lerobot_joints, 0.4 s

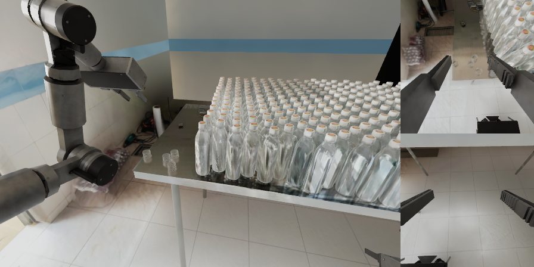R joints 108 -72 -74 -125 22 98 -1, 517 -409 -4, 73 -2 -68, -3 -100 0, 92. L joints -165 -96 106 -100 -4 132 -20, 645 345 336, 70 1 -72, 1 -100 0, 51. Torso joints 627. Base. Head 14 30. Camera 134 11 535, 84 21 -50, 23 -97 -1
{"right_j1.pos": 107.7, "right_j2.pos": -72.5, "right_j3.pos": -74.1, "right_j4.pos": -124.7, "right_j5.pos": 22.0, "right_j6.pos": 98.5, "right_j7.pos": -1.5, "right_grip.pos": 100, "left_j1.pos": -165.4, "left_j2.pos": -96.0, "left_j3.pos": 106.1, "left_j4.pos": -100.5, "left_j5.pos": -3.9, "left_j6.pos": 131.9, "left_j7.pos": -19.5, "left_grip.pos": 56, "t1.pos": 627.3, "forward.pos": 0.0, "left.pos": 0.0, "turn_left.pos": 0.0, "pan.pos": 14.0, "tilt.pos": 29.9}

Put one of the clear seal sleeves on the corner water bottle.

{"right_j1.pos": 107.7, "right_j2.pos": -72.5, "right_j3.pos": -74.1, "right_j4.pos": -124.7, "right_j5.pos": 22.0, "right_j6.pos": 98.5, "right_j7.pos": -1.5, "right_grip.pos": 100, "left_j1.pos": -165.4, "left_j2.pos": -96.0, "left_j3.pos": 106.1, "left_j4.pos": -100.5, "left_j5.pos": -3.9, "left_j6.pos": 131.9, "left_j7.pos": -19.5, "left_grip.pos": 54, "t1.pos": 627.3, "forward.pos": 19.7, "left.pos": 3.5, "turn_left.pos": -1.2, "pan.pos": 13.9, "tilt.pos": 29.8}
